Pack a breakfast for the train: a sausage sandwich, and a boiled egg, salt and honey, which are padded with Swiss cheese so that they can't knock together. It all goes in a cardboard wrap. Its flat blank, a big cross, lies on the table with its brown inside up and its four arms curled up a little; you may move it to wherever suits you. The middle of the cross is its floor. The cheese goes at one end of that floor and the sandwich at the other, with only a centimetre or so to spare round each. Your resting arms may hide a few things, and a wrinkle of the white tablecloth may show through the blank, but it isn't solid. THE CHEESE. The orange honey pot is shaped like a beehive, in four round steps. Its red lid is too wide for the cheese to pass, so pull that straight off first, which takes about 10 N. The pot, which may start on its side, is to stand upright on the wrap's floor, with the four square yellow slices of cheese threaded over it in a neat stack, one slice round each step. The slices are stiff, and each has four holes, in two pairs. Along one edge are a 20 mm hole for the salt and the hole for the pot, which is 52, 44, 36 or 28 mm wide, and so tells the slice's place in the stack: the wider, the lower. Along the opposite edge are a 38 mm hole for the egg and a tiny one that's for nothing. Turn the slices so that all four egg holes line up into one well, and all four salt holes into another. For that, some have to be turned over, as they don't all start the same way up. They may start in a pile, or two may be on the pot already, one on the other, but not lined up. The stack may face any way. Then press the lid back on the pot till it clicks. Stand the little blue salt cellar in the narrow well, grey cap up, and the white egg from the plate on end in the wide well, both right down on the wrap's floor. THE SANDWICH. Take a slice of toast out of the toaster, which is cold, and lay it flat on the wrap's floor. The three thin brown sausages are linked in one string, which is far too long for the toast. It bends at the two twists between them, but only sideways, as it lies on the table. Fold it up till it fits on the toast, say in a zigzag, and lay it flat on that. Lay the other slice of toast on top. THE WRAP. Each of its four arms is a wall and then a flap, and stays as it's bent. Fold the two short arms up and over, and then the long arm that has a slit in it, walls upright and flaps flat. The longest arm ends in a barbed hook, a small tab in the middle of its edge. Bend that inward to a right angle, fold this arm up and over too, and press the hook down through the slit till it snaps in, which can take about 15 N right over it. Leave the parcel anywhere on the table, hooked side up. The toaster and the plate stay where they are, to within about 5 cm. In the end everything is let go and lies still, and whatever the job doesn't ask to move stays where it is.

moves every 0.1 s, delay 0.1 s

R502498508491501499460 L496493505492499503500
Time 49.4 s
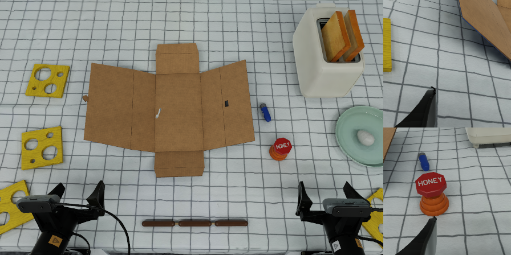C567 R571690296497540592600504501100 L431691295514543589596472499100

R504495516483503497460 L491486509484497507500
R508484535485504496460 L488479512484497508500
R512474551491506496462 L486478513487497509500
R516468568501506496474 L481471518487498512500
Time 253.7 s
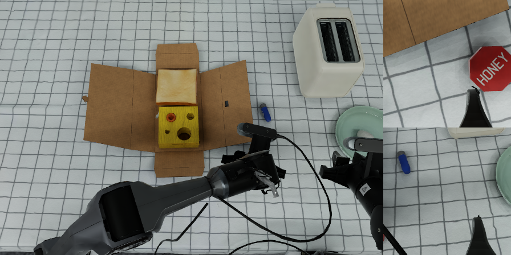C567 R577671307505571570600500492036 L532702311509594532597499475042

L501498501
L501499500
hold
hold
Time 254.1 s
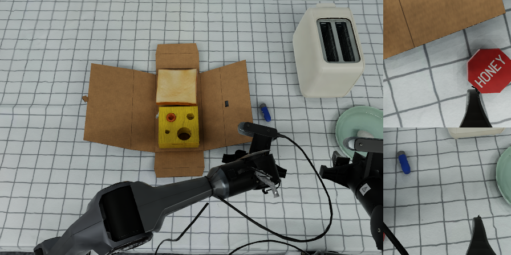C567 R577671307505571570600500492036 L532701311510594532597499475042

hold
hold
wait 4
L502511504500498500524
L504522508500495500524
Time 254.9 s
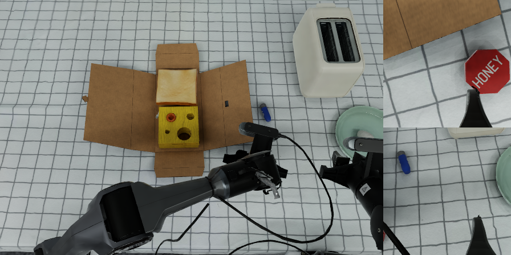C567 R577671307505571570600500492036 L533701311510594533597499475048

L504526510500495500513
L504525511500495499500
L504520511500497498500
L504516511501498497500
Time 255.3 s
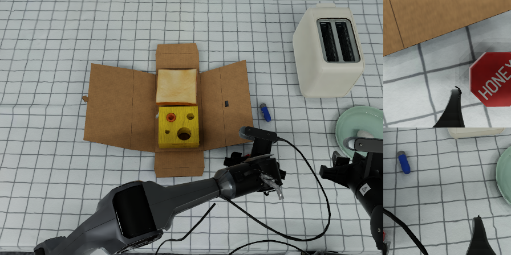C567 R577671307505571570600500492036 L534710312506594533598501478066

L503509509
L502505507
L499503505
L498502504
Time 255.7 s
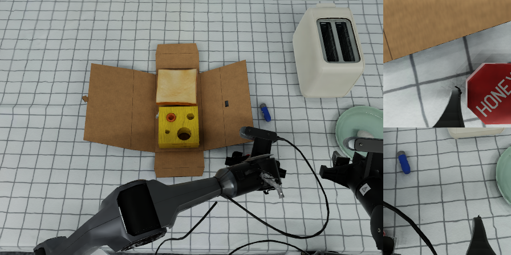C567 R577671307505571570600500492036 L535712314508594534598500478066

L498502504
L498502504
L498502504
L498502504
L498502504
L498502503
L499502501
hold
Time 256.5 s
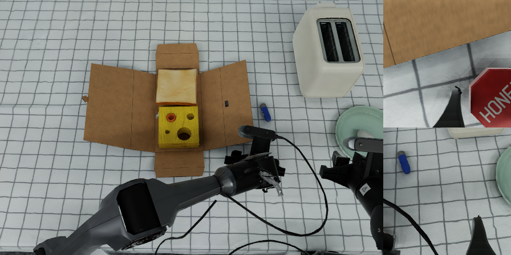C567 R577671307505571570600500492036 L535713315508594534598499479066

hold
hold
L500500500500500501460
L500500500500500500460
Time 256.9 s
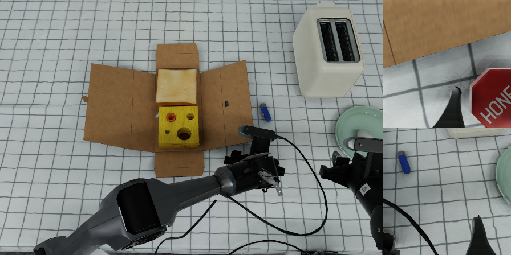C567 R577671307505571570600500492036 L534713315508594534598499479053

L500499500500500500460
L500499500500500500460
L500499500500500500460
L500499499500500500460
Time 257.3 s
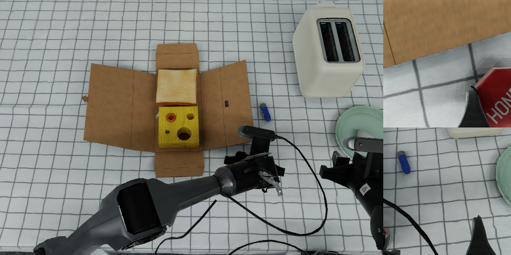C567 R577671307505571570600500492036 L534713315508594534598499479043

L500485499
L499472499
L499460499500500499490
L499451499
L500462498
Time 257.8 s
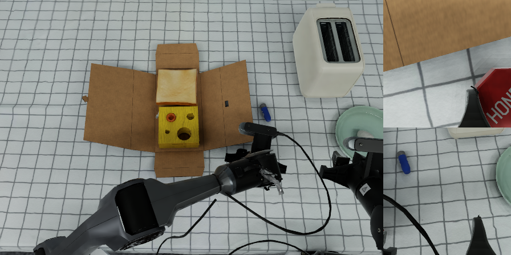C567 R577671307505571570600500492036 L535707316508593535598499480043

L500477497
L500489497
L501493497
L501494498
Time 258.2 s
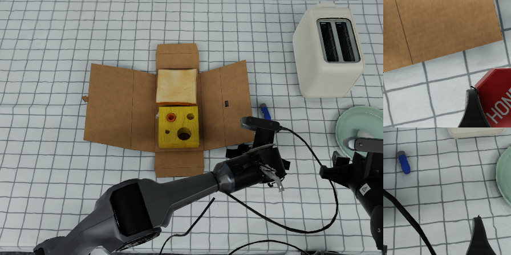C567 R577671307505571570600500492036 L534701315508594534598499480043

L501494498
L501494498
L500495498
L501494499
L501494499
L500494498
L500495499
L501495498
L500495498
L500495498
L489492504500498499490
L477488510500495499490
L458484521499489500490
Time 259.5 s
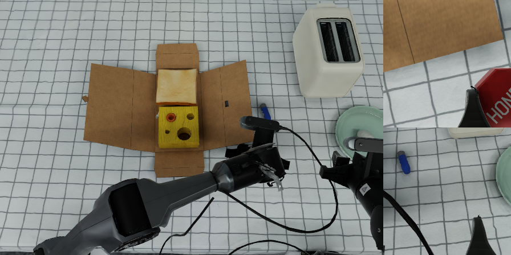C567 R577671307505571570600500492036 L531700316507594534598500481043

L446482531499485499490
L436483536500482499490
L431486538500480499490
L429490538500479499490
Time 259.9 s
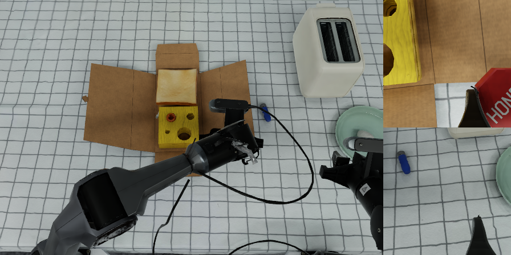C567 R577671307505571570600500492036 L515695326501594534600500497043

L429493539501478499490
L431498538501478499490
L434501537501478499490
L451508528501484499490
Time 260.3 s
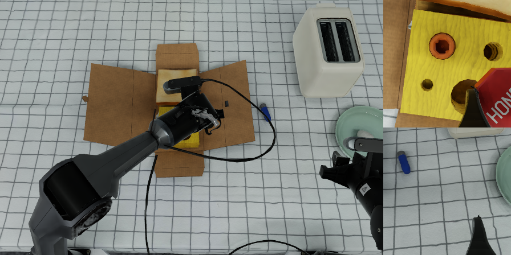C567 R577671307505571570600500492036 L491694339493594532598500522043

L466513520501489500490
L484509510501494500490
L495504504
L500502502
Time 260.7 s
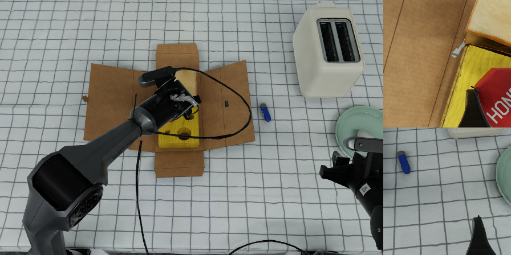C567 R577671307505571570600500492036 L480697345489594531594500535043

L500502501
L500502501
L500502501
L501502501
L501502501
L501502500
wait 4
L500508500501501500490
L501514500502501499490
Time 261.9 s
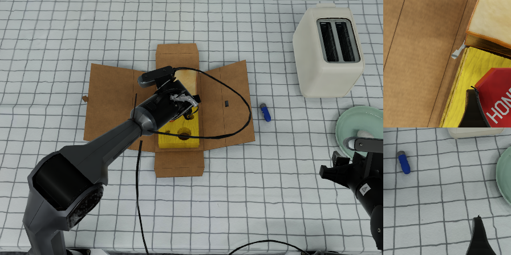C567 R577671307505571570600500492036 L480697345488594532594500535043

L501512500
L502506500
hold
hold
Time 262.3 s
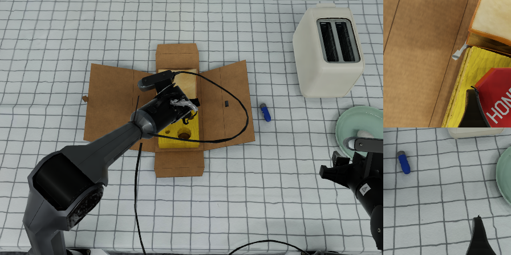C567 R577671307505571570600500492036 L480700345489594533594498535043

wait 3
L503500499
L502500500
hold
hold
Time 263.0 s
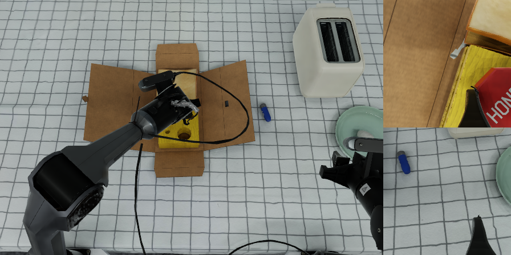C567 R577671307505571570600500492036 L480701345489594533594498535043

hold
L501499502
L501499503
L501499503
L501498502
L500498502
L500498502
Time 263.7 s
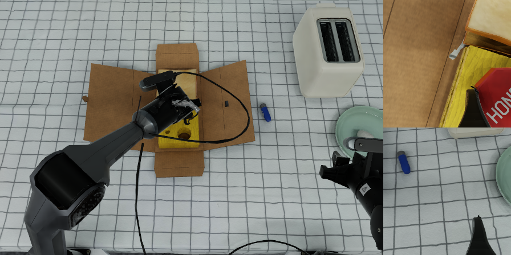C567 R577671307505571570600500492036 L481701345489594533594498535043

L500498502
L500498502
L500497501
L500498501
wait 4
L499500498
L499500497500500501490
L499500497
L499500497
L500500497
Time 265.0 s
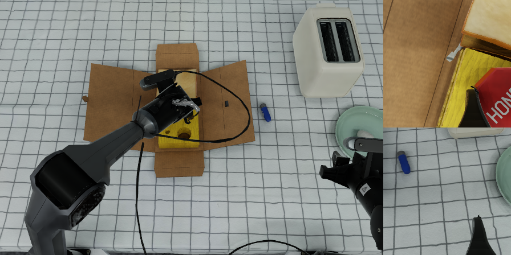C567 R577671307505571570600500492036 L481700346490593534594498534043

L500500497
L500500498
L500500498
L499500498
L500500498
L500500498
L500500498
L500500498
L500500498
L500500498
L499500498
L499500498
L499500498
L499499498
L499499498
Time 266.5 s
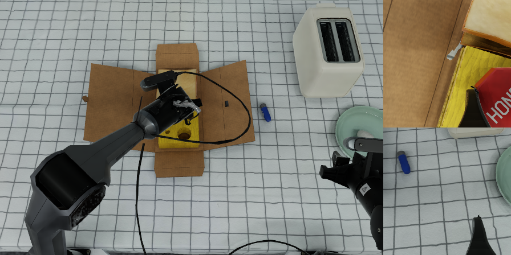C567 R577671307505571570600500492036 L481701345489593534594499534043

L499498499
L500498500
L500497501
L500497501
L500497501
L501497501
L501497501
L500497501
L500497501
L500497501
L501497501
L501498501
L500498501
L500497501
L500498501
L500498501
L500500501
L499503500499500501490
L499506499
L498508499
L497514496
L494519493498500501490
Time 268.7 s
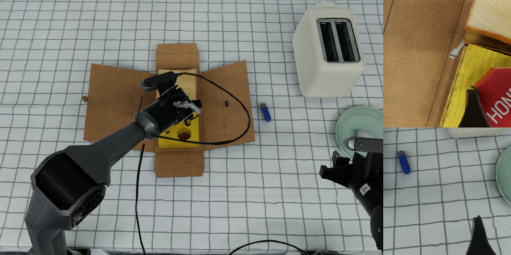C567 R577671307505571570600500492036 L480702345488594533594500534043

L495520492
L493520491
L494517492
L494516492497499502490
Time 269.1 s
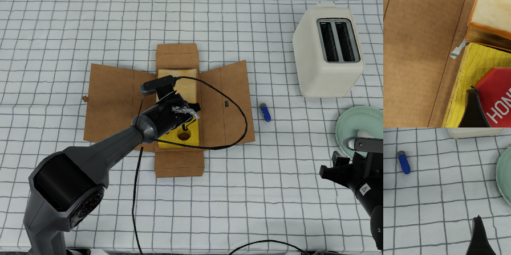C567 R577671307505571570600500492036 L480705344490593536594497533043

L495512493496499502490
L496511494496499502490
L498503498496499502490
L501496503496499502490
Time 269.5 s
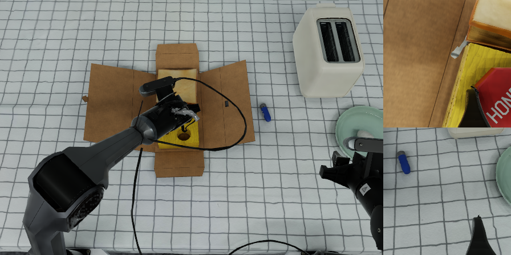C567 R577671307505571570600500492036 L480705344490593536594497533043

L501497503496499502490
L501498502
hold
hold
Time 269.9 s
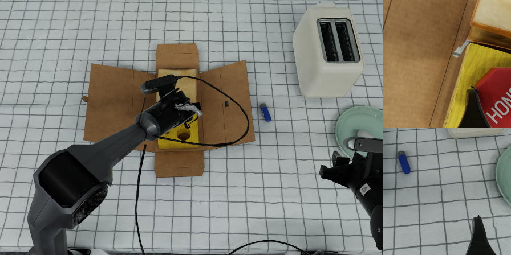C567 R577671307505571570600500492036 L480704345487594533594501534043

L501499501
hold
hold
hold
